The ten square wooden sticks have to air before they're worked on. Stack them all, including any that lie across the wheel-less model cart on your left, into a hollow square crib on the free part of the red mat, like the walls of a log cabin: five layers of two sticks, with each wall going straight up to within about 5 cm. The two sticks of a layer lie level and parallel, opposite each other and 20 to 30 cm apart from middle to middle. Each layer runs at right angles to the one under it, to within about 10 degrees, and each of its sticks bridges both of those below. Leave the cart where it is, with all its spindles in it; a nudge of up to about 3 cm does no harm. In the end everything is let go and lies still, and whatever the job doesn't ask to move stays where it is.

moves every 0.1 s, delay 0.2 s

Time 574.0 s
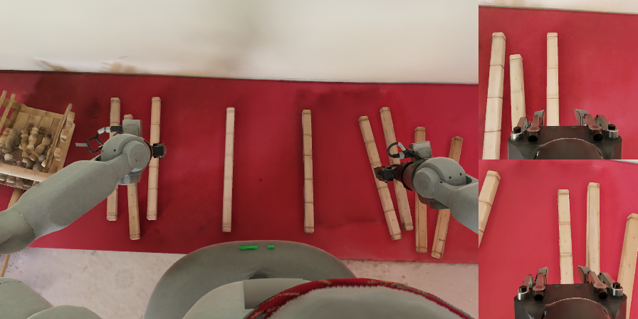C574 R600793326493594533598500520045e642661245 L438792340500594534600499502046e390673254

R506499501 L495500501e498494505
R503499500 L497500500e499494505
L499499500
hold
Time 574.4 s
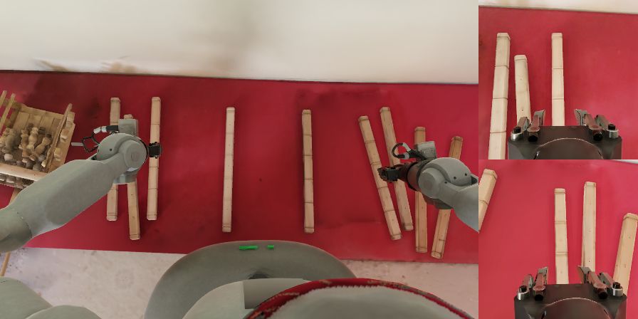C574 R602793326493594533598500520045e643660244 L436792341500594534600500502046e390672255

hold
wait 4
R500507500 L501507500
R499513500 L501513500
R498523499 L501522500
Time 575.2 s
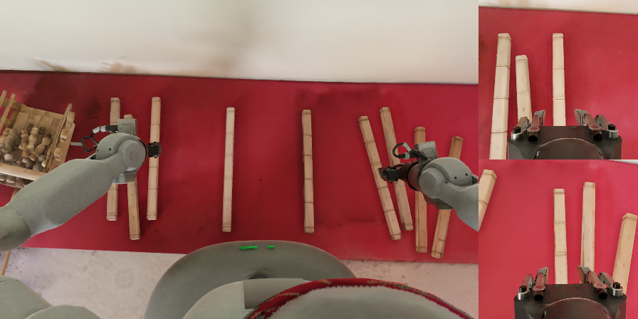C574 R603793326493594534598500520045e642661245 L436793341500594534600499502046e390672255

R498529498 L501528500
R499530498 L500530499
R499528498 L498529499
R499523499 L497524499
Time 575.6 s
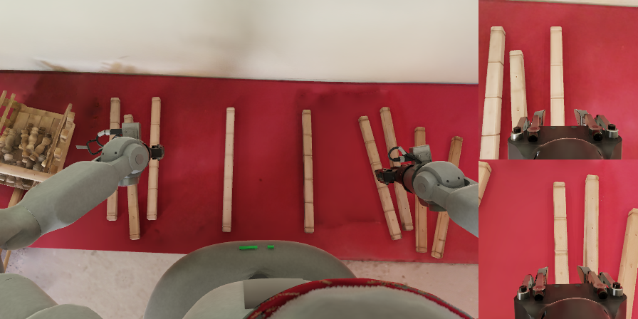C574 R602801326493594534598500520045e640665247 L437801341500594534600499502046e393675257

R500520499 L498520499
R500514500 L499513500
R500510499 L500509499
R499505499500500500460 L500505500500500501460
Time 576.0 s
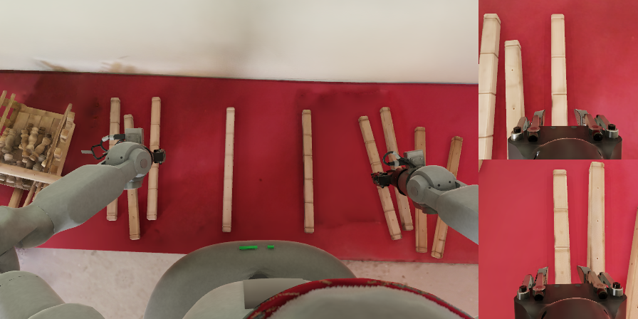C574 R602809326493594534598500520045e637670249 L436809341500594534600499502046e397679258

R499503499500500500460 L501503499500500500460
R499501499500500500466 L502501500500500500466
R500501499500500500481 L501501500500500500480
R500501499500500500481 L501501500500500500480
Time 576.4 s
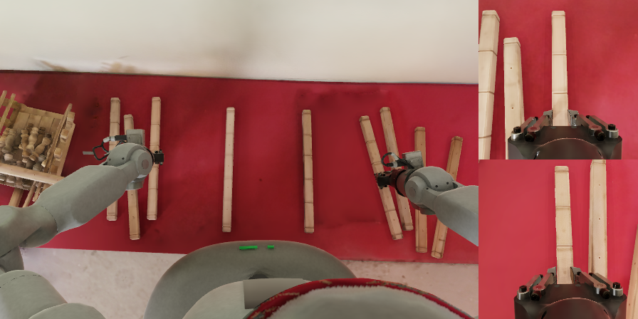C574 R602811326493594534598500520020e636671249 L436811341500594534600500502022e398680258

R500501499500500500481 L501501500500500500480
R500496499 L501496500
R500492499 L501492500
R500483500 L501482500
R500476502 L500475502
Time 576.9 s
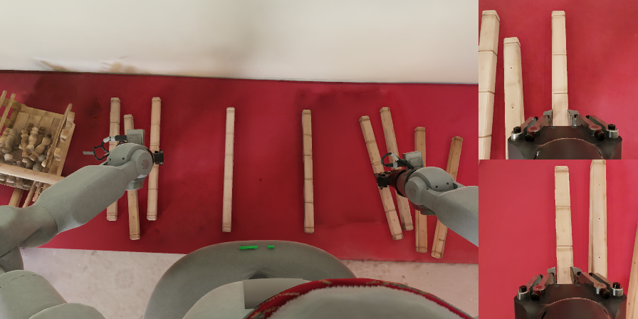C574 R602810325494594534598499520020e637669249 L436810340500594533600500502022e397679258

R499470503 L501469504
R500467502 L503467503
R500479502 L502478502
R500491503 L503491503
